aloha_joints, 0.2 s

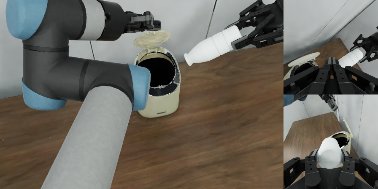R joints -213 -72 77 -54 -41 -126, 585 -250 278, 5 87 -50, 97 -17 -19, 46. L joints -204 -71 91 -156 -131 -15, 634 -63 310, 23 -82 -52, -55 -55 63, 1. Camera 191 76 780, 50 -13 -86, -25 -97 0
[-3.559, -1.246, 1.592, -2.723, -2.288, -0.268, 0.02, -3.719, -1.260, 1.352, -0.945, -0.716, -2.205, 0.54]

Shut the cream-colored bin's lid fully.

[-3.604, -1.253, 1.536, -2.614, -2.090, -0.045, 0.00, -3.664, -1.358, 1.475, -1.328, -0.839, -1.790, 0.07]
